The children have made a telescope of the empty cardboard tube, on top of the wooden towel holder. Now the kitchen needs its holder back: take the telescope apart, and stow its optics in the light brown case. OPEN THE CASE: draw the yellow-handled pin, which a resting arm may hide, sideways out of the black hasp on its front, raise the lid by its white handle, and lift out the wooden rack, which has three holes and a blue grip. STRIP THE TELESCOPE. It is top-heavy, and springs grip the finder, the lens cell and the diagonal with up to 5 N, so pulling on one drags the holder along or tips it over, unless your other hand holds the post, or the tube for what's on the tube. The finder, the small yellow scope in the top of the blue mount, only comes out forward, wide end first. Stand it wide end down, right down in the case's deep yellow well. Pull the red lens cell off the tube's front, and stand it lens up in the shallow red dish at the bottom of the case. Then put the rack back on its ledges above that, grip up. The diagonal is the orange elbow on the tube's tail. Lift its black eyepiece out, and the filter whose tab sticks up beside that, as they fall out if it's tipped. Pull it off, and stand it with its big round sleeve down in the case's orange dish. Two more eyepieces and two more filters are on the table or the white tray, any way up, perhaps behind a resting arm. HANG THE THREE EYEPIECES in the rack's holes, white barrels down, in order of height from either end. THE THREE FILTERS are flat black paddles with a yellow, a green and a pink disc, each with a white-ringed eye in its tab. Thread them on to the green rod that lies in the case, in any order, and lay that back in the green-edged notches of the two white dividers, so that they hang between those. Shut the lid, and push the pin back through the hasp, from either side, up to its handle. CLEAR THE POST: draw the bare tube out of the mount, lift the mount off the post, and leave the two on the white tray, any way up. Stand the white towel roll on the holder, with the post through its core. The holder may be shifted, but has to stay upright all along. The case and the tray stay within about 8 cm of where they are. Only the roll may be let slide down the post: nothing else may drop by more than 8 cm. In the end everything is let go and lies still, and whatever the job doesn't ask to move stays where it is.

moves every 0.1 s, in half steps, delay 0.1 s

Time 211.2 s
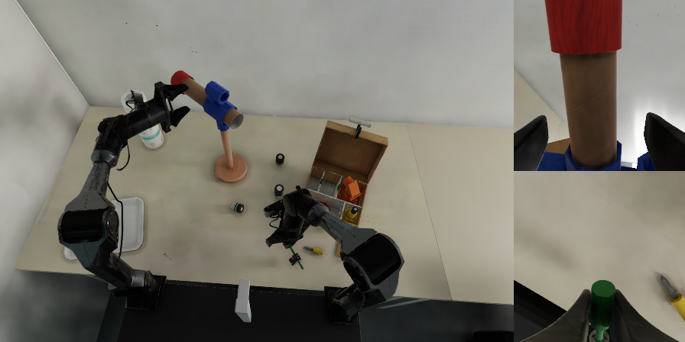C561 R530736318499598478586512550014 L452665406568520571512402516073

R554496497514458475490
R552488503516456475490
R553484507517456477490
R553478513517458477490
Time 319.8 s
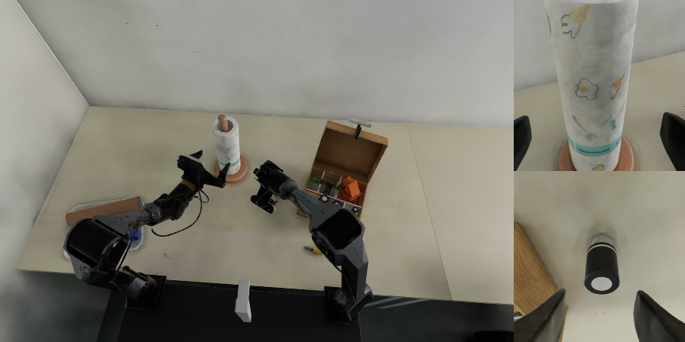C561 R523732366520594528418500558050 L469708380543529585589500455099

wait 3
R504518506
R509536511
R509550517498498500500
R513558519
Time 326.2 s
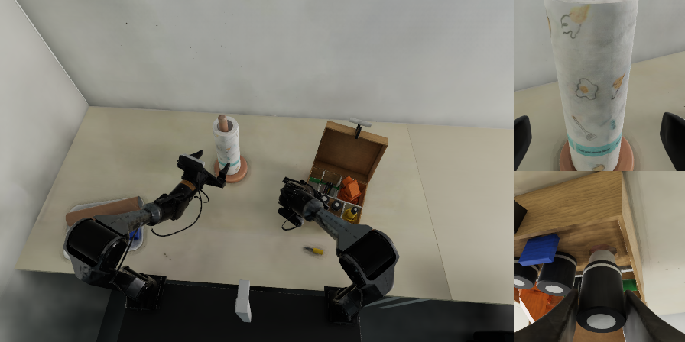C561 R549726357539583540425504566032 L469708380543529585589500455099

R500514496
R500516498
R502514502492498506490
R506512506487498513490
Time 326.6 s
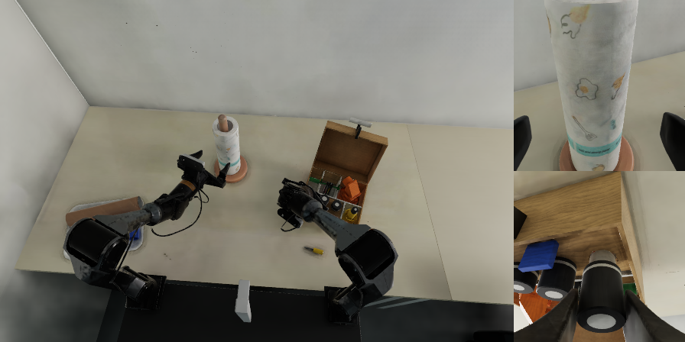C561 R549727357539583540425504566032 L469708380543529585589500455099

R508512507483498519490
R509510509481498521490
R504506508485500517490
R504504506487498517490
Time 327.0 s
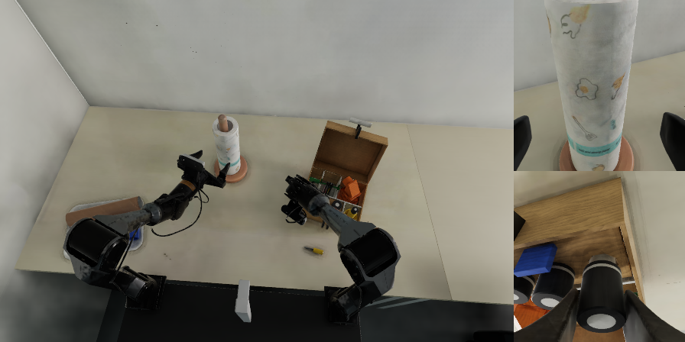C561 R551728358531589533424503565032 L469708380543529585589500455099

R504504506487500517490
R502504506491498513490
R500504504494500506490
R498504504
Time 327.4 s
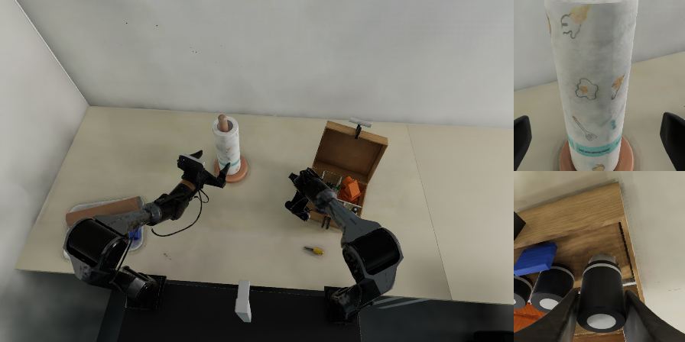C561 R552728358525593528424501565032 L469708380543529585589500455099

R498502504
R498502504
hold
hold
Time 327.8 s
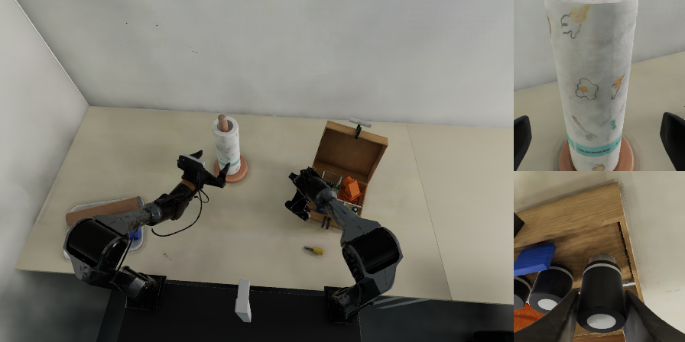C561 R551729359524593527424501565032 L469708380543529585589500455099

hold
hold
hold
hold
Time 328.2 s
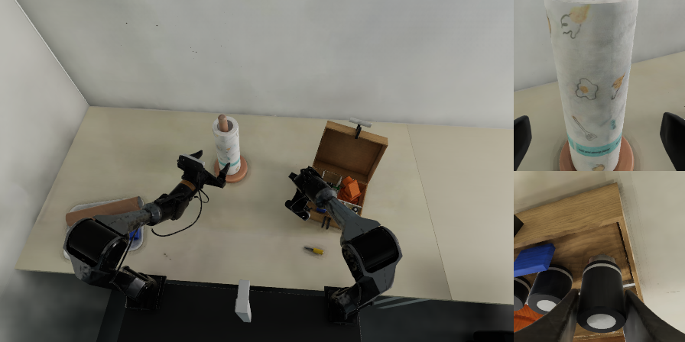C561 R551729359524593527424501565032 L469708380543529585589500455099

R498510500
R498520500
R498516500
R500512498
R502508498500498500514
R502506498500498500509
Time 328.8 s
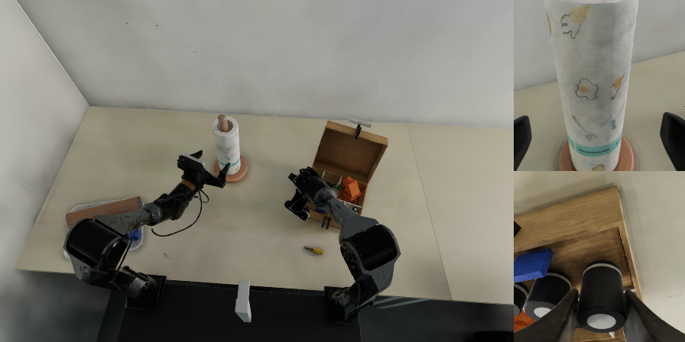C561 R551731359524594526424501565033 L469708380543529585589500455099

R502506498500500500507
R502506498
R502504496
R502504498
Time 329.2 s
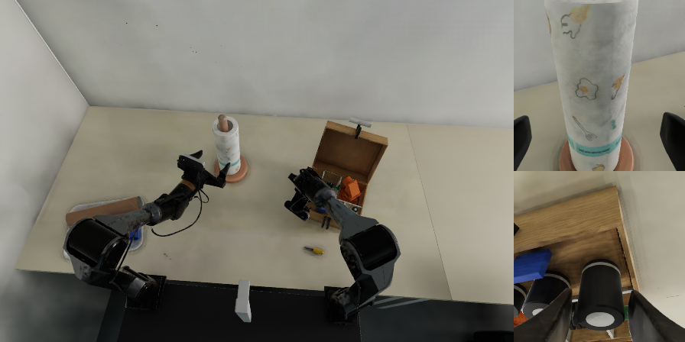C561 R551731359524594526424501565041 L469708380543529585589500455099

R498474492
R493446488
R489428487
R485422487
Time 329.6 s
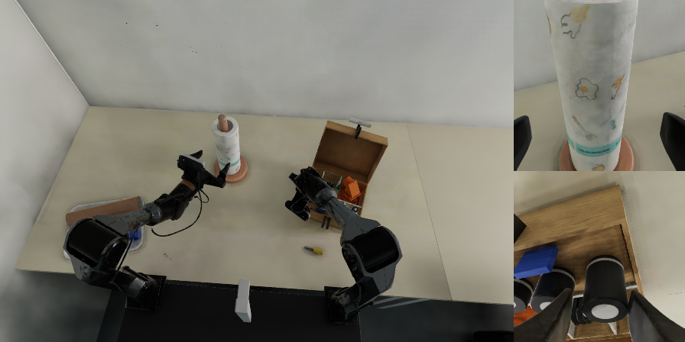C561 R551728358524593526425501566041 L469708380543529585589500455099

R487446489511542513495
R492468493522586529495
R494484494530620538500
R494488496535632544500
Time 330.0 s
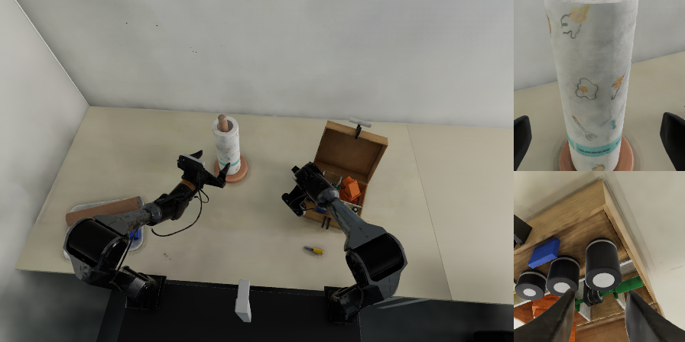C561 R550721357525593526445491583037 L469708380543529585589500455099

R494488498535634544500
R494488498535634544500
R494490496535634544500
R494490496537636544500
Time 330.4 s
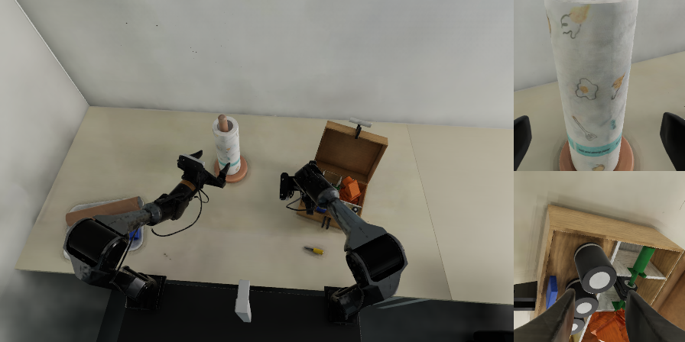C561 R550721358524593526519469593037 L469708380543529585589500455099

R494490496537636544500
R494490496537636544500
R496490496535634544500
R498492496535634542500
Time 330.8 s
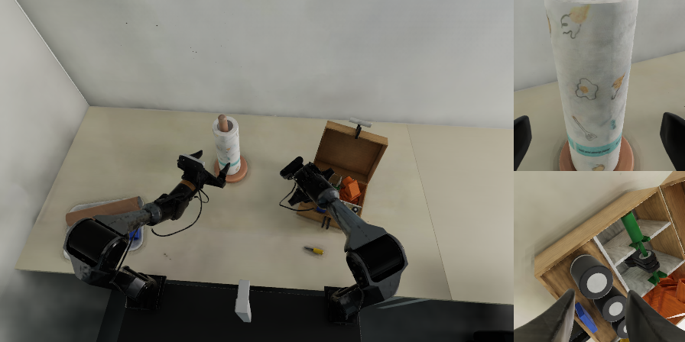C561 R550720358524593527583466544037 L469708380543529585589500455099

R498492496535634542500
R496492496535634544500
R504486504524600537500
R513480509514566529500
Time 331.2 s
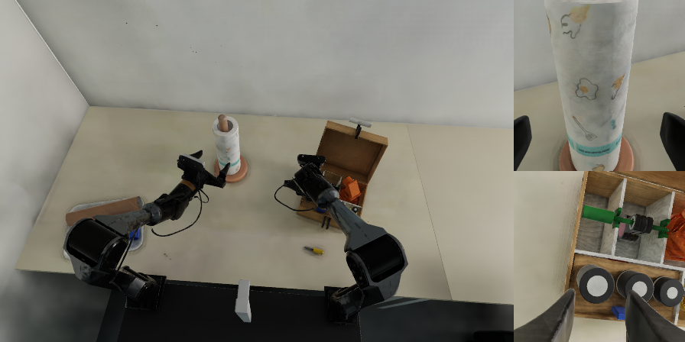C561 R551720358524593527594485469037 L469708380543529585589500455099

R523472519508544526500
R530464526508540528500
R532458528510540529500
R534456528510540531500
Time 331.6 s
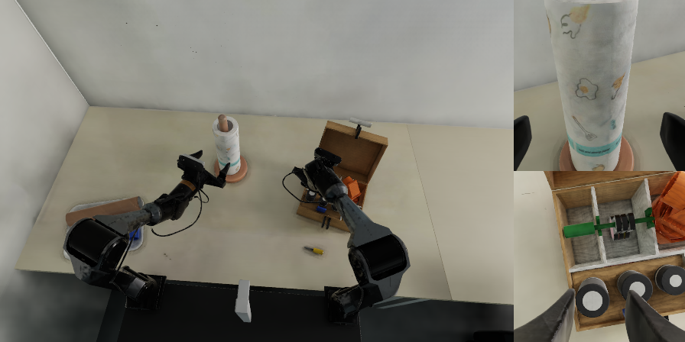C561 R555718361518595526582500443037 L469708380543529585589500455099

R536454528512540531500
R538452528512540531500
R540448528514540529500
R540444528516538529500
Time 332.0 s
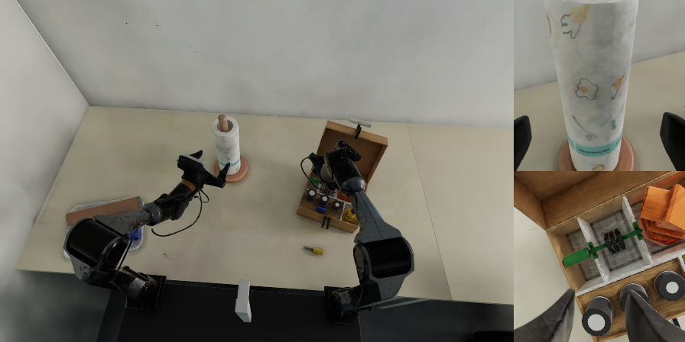C561 R562712365509596528565515426037 L469708380543529585589500455099

R544442527516538529500
R546438527518536531500
R550436527520536531500
R550432527520536531500
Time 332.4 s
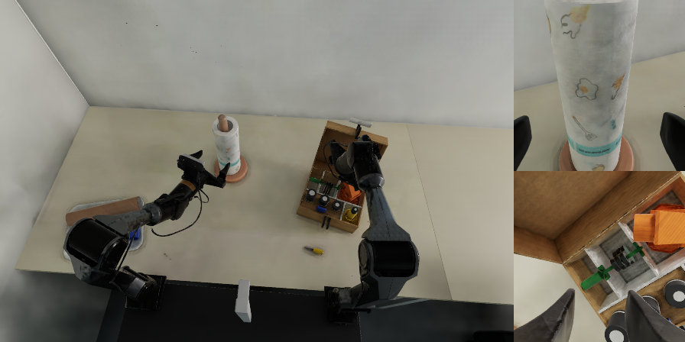C561 R571705370501594534544530415037 L469708380543529585589500455099

R554428527522536529500
R556426527524534529500
R556430533524534529500
R554432539524532531500
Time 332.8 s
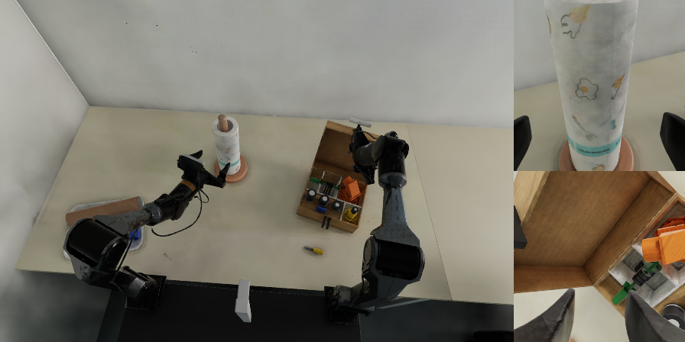C561 R582696375495589545519545413037 L469708380543529585589500455099

R547446553520528531500
R544460563518526533500
R529474554512518527500
R523484555510514525500
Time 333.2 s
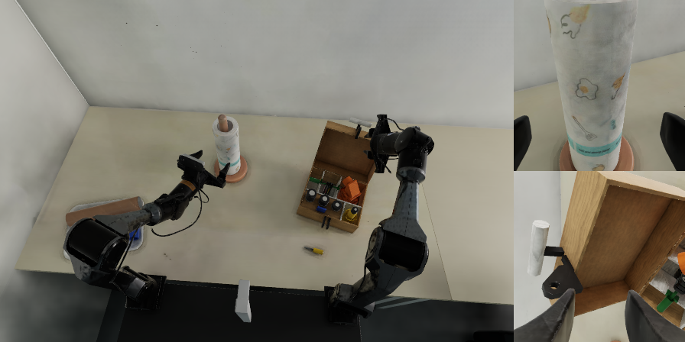C561 R591689384491582556496556417037 L469708380543529585589500455099

R517490555507512522500
R515492553507510522500
R511492547507510518500
R508490536507506516500
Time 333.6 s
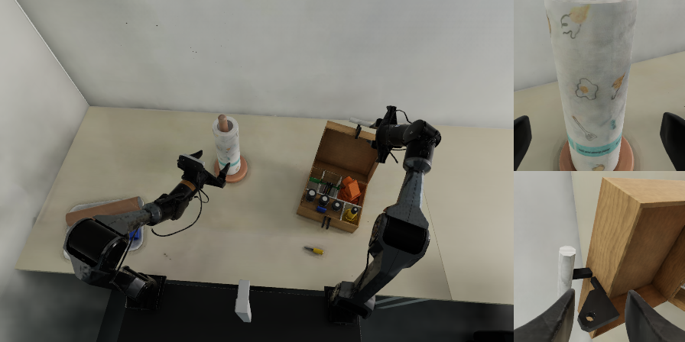C561 R595689392486579559483557420037 L469708380543529585589500455099

R506488528507506512500
R505488524507504510500
R503488522505504510500
R503488520505502510500
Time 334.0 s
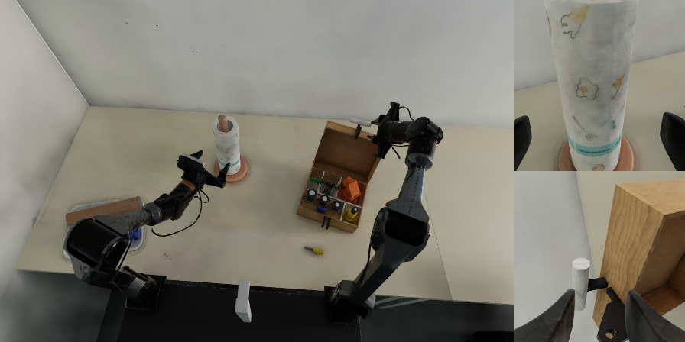C561 R597690397484577561477557421037 L469708380543529585589500455099

R503488518504502508500
R503490518504502508500
R501490516504502508500
R499488510504502506500
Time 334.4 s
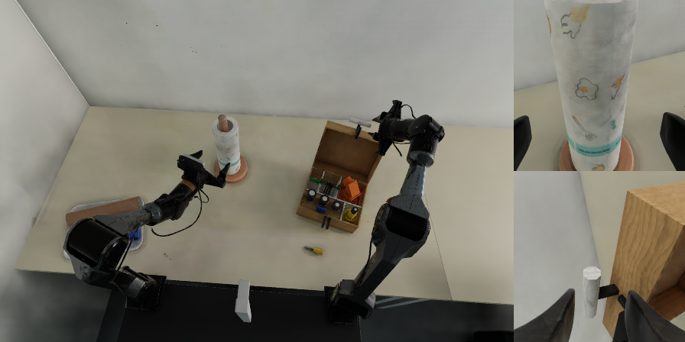C561 R599691400482576562473557423037 L469708380543529585589500455099

R496486506
R496484504
R496486504
R496486502
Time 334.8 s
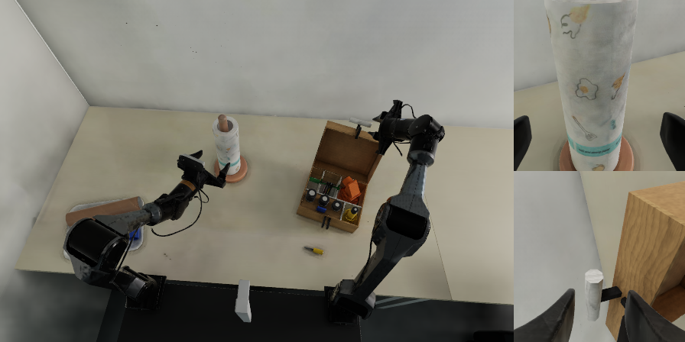C561 R599691400482576563472557423037 L469708380543529585589500455099

R496486502
R496486502
R498490502
R500494500
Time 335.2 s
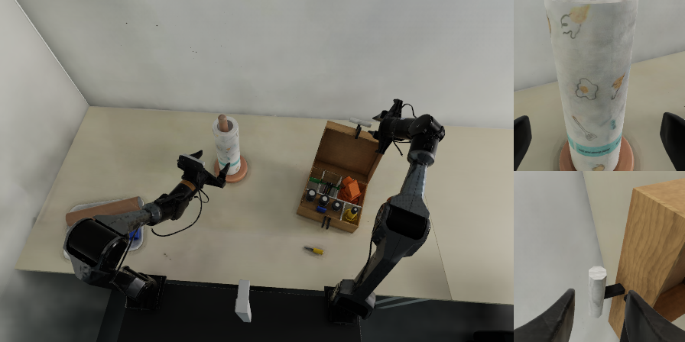C561 R598690401481575564471558424037 L469708380543529585589500455099

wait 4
R493516516
R488536537
R487544545
R485548545
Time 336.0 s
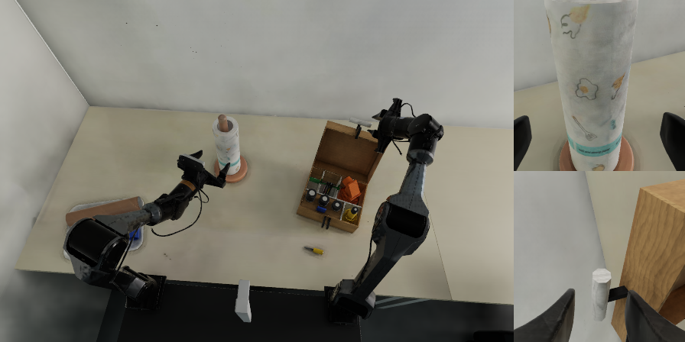C561 R598692403481575564471558424037 L469708380543529585589500455099

R490532529
R497514516
R499506510504502498490
R500504508502502498490
